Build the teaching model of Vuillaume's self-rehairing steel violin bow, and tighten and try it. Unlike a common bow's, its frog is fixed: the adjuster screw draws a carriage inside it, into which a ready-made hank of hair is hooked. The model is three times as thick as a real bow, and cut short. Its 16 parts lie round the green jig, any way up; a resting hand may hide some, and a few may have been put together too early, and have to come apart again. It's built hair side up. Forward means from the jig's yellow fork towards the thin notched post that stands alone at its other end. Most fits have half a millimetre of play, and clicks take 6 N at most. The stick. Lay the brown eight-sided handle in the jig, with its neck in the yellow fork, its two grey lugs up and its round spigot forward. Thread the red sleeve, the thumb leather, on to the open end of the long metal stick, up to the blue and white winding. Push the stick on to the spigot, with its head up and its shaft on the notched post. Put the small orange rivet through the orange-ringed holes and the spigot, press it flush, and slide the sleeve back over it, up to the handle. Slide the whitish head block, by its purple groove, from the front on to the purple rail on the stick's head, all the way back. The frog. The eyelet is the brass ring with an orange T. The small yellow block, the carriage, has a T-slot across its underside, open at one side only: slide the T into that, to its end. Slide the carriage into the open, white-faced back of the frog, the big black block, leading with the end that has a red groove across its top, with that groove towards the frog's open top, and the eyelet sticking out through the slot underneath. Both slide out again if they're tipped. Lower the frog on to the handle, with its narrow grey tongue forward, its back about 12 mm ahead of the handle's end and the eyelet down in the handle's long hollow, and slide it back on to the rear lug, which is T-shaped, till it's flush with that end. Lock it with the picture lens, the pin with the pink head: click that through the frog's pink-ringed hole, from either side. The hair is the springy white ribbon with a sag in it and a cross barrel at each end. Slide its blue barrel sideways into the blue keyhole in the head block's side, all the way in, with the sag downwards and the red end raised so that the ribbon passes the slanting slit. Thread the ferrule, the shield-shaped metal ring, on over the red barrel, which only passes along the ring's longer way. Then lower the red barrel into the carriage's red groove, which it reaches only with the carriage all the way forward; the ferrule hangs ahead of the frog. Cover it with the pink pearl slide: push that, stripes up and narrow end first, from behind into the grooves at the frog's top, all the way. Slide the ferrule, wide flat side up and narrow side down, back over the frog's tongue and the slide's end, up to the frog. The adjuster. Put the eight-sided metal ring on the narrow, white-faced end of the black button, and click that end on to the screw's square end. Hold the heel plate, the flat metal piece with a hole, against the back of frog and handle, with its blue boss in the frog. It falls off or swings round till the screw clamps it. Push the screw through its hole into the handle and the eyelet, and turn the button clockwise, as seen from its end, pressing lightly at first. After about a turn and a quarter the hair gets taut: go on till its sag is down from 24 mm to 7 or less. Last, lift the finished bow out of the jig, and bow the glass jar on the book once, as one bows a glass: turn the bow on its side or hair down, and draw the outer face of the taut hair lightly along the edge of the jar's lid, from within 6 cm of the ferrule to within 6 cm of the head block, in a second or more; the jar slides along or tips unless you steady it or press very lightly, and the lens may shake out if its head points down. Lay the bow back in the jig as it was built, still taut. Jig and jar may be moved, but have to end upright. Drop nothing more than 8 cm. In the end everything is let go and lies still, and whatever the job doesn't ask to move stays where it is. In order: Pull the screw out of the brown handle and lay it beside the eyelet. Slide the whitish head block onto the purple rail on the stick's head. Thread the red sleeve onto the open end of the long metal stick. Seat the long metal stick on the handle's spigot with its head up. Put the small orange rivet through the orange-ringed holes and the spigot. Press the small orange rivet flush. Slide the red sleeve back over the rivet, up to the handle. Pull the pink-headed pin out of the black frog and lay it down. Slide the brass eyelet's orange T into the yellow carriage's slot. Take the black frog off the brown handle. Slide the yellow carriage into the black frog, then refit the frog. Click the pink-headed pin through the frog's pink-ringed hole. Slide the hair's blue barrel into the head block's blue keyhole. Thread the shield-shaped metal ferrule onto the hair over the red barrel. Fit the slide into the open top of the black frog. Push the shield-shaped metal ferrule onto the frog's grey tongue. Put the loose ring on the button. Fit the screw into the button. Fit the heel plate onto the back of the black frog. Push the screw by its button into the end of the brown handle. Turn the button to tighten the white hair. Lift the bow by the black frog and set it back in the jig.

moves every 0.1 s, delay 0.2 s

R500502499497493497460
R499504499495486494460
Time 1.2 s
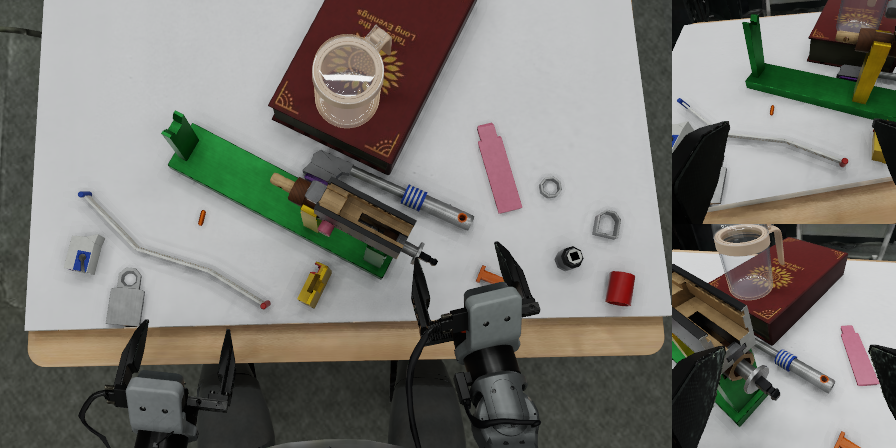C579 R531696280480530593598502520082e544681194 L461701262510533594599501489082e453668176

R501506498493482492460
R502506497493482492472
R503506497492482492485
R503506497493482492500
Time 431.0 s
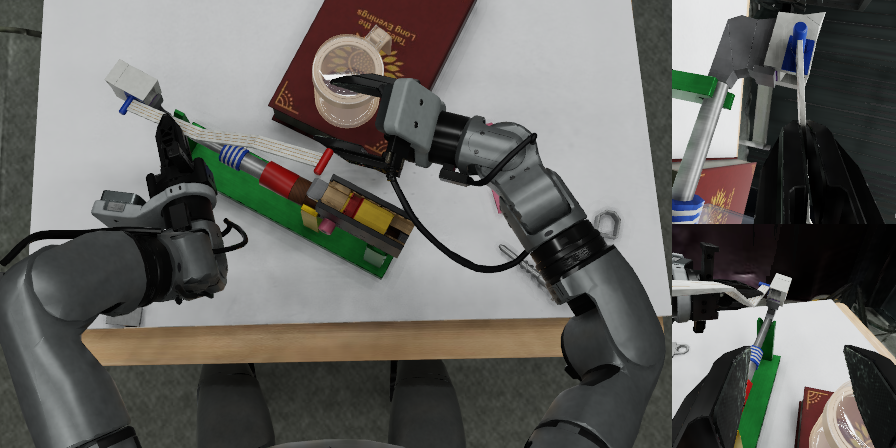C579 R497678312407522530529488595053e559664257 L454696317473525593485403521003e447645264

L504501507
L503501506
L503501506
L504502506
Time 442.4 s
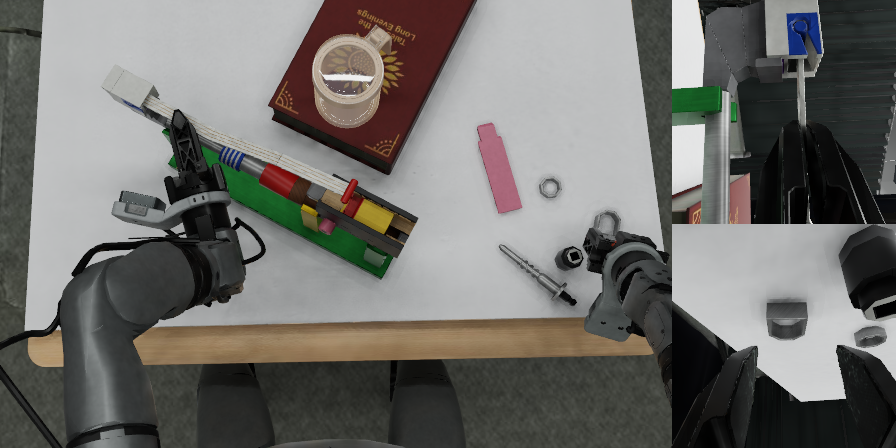C579 R583729289510587548402499522045e577658234 L456700320472497596504400498003e454660264

R503501498
R503501498
R504508502
R505513505
R506515506
R507513504
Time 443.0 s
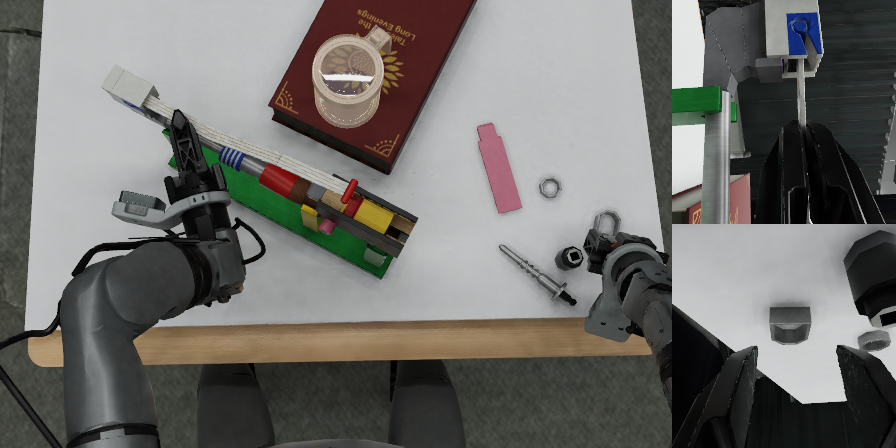C579 R583731290510587548403499522045e576660235 L456700320472497596504400498003e454660264

R506509502
R505507501
R504507501
R503508502
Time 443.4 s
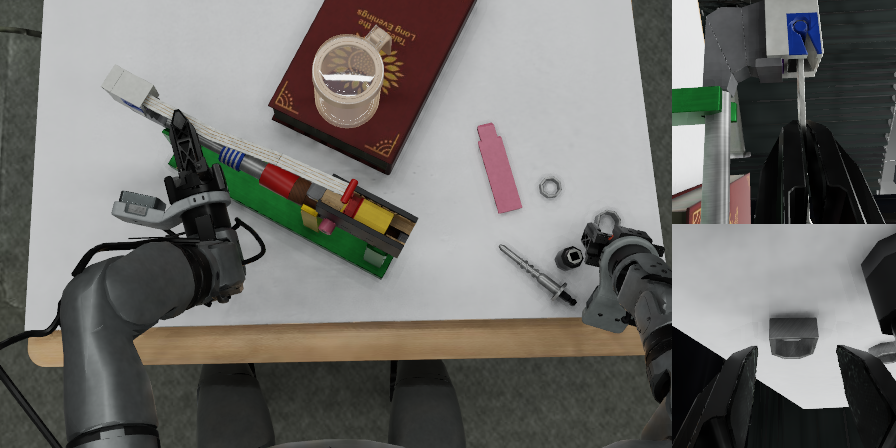C579 R584735292511587548403499523045e573663238 L456700320472497596504400498003e454660264

R503507502
R503506502
R503506501
R503504500
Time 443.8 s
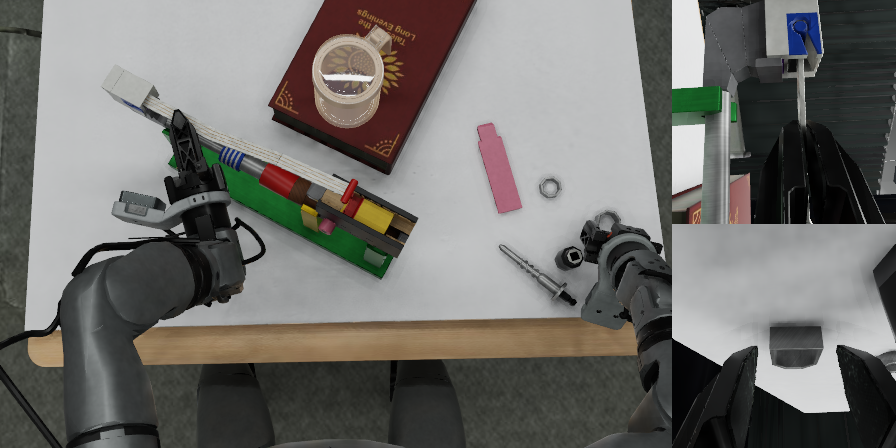C579 R585737293511587548403499523045e572665240 L456700320472497596504400498003e454660264

R502502500
R501500500501500500460
R500500500501499500460
R500501500500499500470
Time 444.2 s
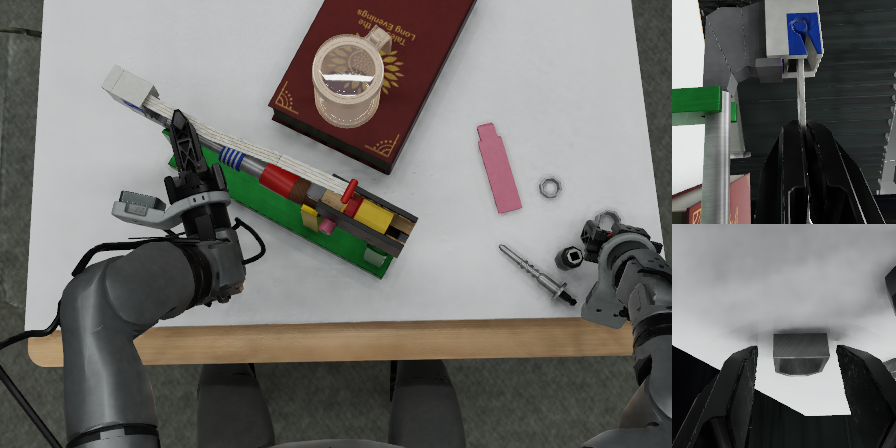C579 R585738293511587547403500523030e571666241 L456700320472497596504400498003e454660264

R501501499499500499472
R501501499499500499472
R500501499500500500472
hold
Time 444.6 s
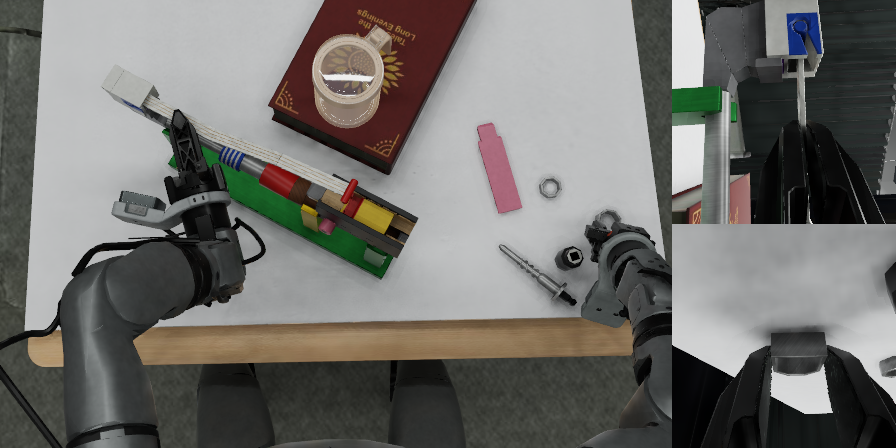C579 R585738293511587548403500523028e570667241 L456700320472497596504400498003e454660264

hold
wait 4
R500488499
R500476499
R484460499502501508490
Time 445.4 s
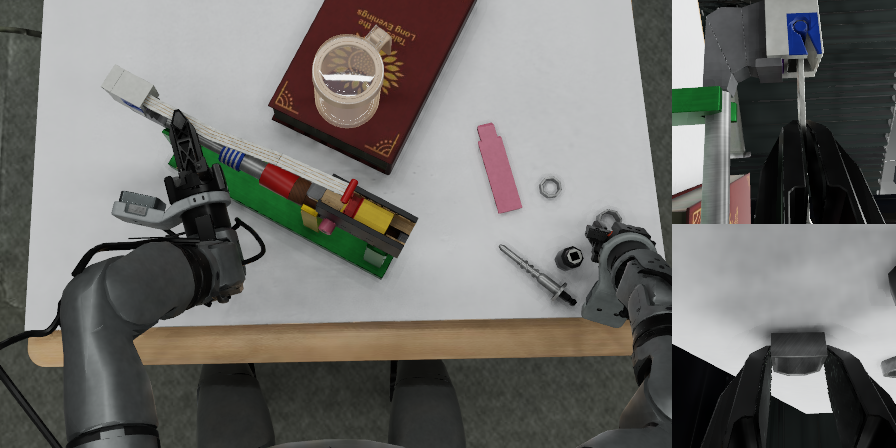C579 R586737293512587548403501522028e572664240 L456700320472497596504400498003e454660264

R469449501505502516490
R457444501507502521490
R450443503509502524490
R448445503510503524490
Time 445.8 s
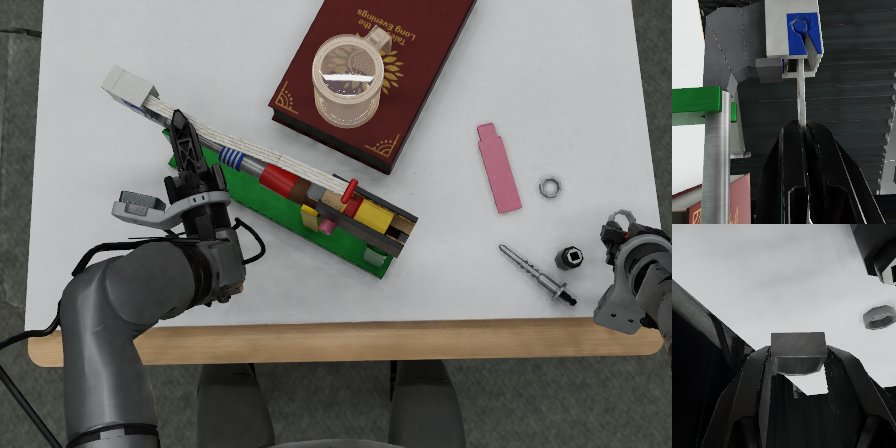C579 R582722291504587550404490525028e578654234 L456700320472497596504400498003e454660264

R449445504511503524490
R447449504511503524490
R447451504511503524490
R446456502511504525490
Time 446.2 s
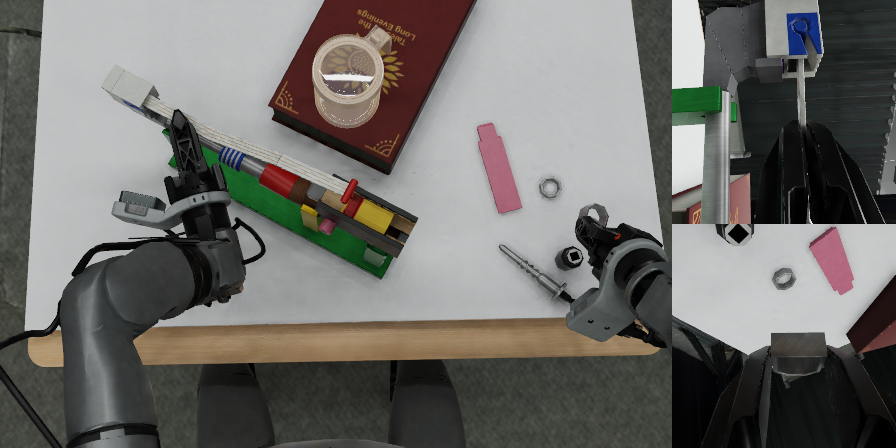C579 R566705289485580558411464527028e580641228 L456700320472497596504400498003e454660264

R447460501511504524490
R451467501510504522490
R455472500509503520490
R465480500506502516490
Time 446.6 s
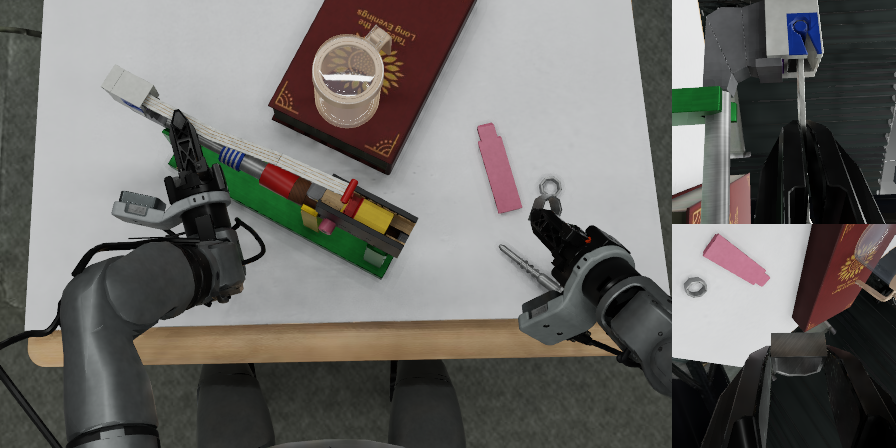C579 R549692289468567567426438526028e578633227 L456700320472497596504400498003e454660264

R465483499506502516490
R462485499507502517490
R467486499507502514490
R466487500507501512490
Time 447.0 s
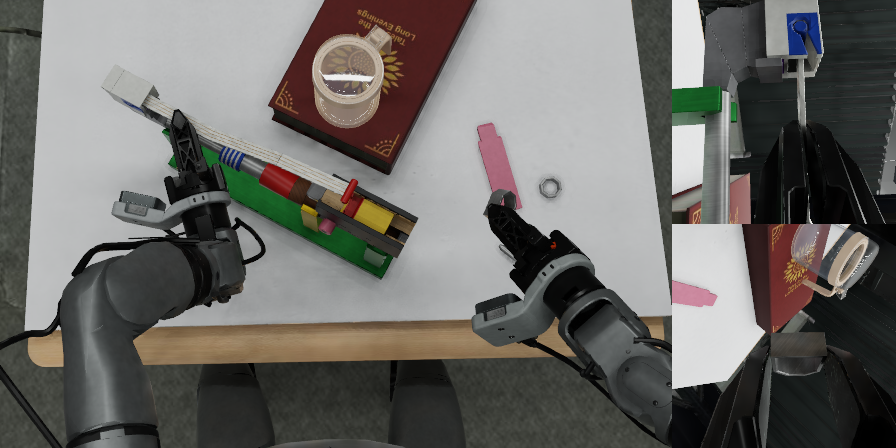C579 R536687288458554573442422525028e579637227 L456700320472497596504400498003e454660264

R463491498507501514490
R467492498506501512490
R469496498506501511490
R468497499506501511490
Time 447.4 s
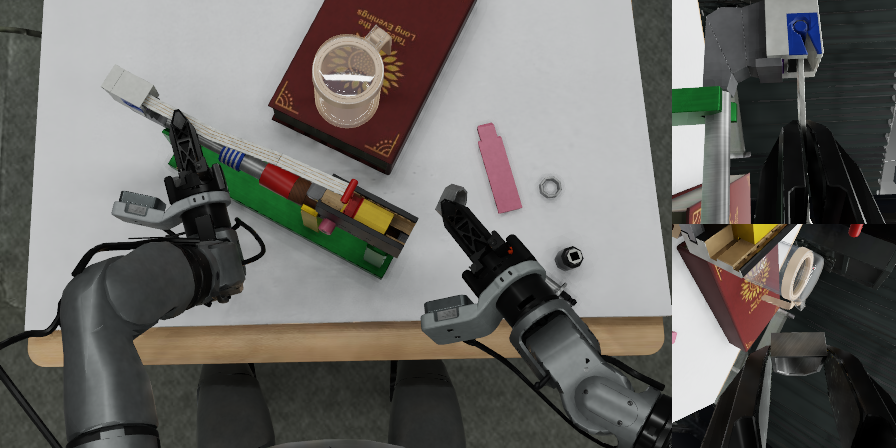C579 R526684289453542577456413521028e580651226 L456700320472497596504400498003e454660264

R468497498506501512490
R482498499504501506490
R486499499504500505490
R485499500504500505490
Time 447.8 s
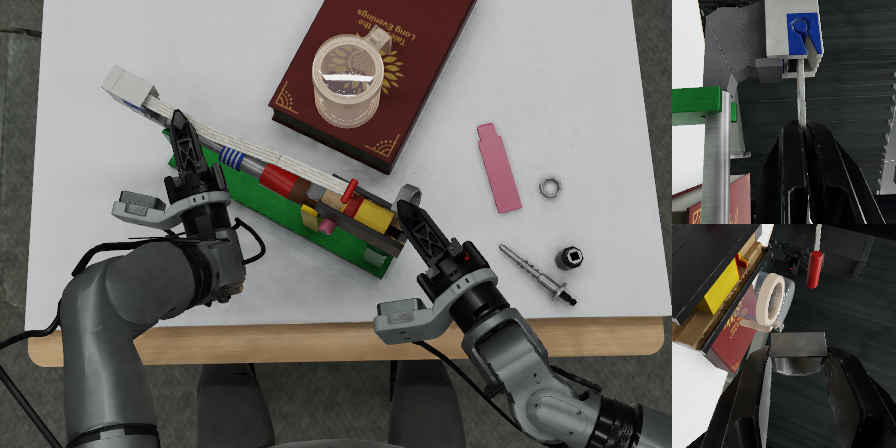C579 R515684288449530581470406517028e574667227 L456700320472497596504400498003e454660264

R483498500505500507490e485522497
R486497501505500505490e487519496
R488497500504500504490
R490495501504500504490
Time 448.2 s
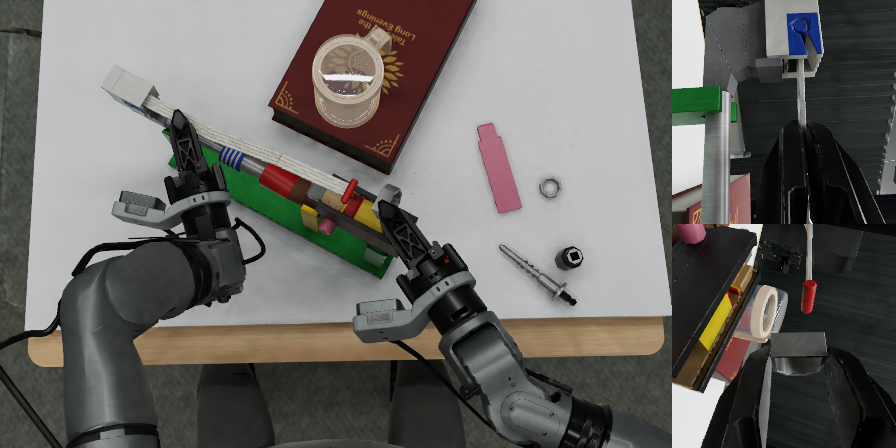C579 R510686289448525582476404515028e570673227 L456700320472497596504400498003e454660264

R490496500503500504490
R490497499503500504490
R490495499503500504490
R493495499503499503490
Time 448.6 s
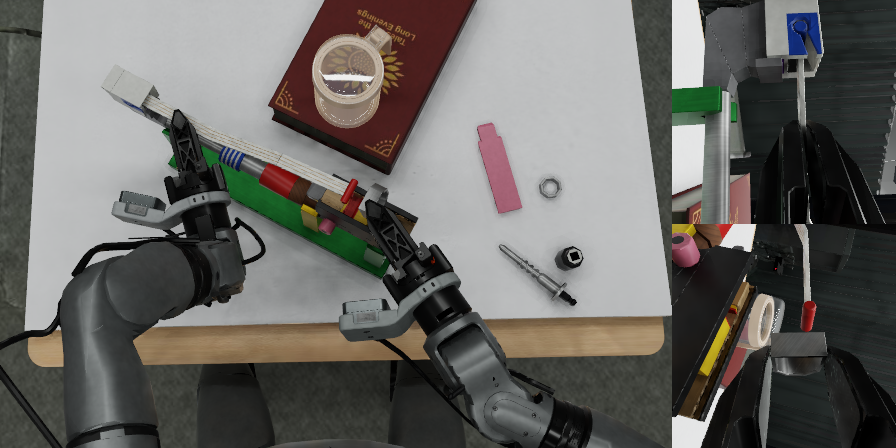C579 R507686289449522583480403513028e567677226 L456700320472497596504400498003e454660264

R495494499503499502490
R496494499502499502490
R496494498
R496493499
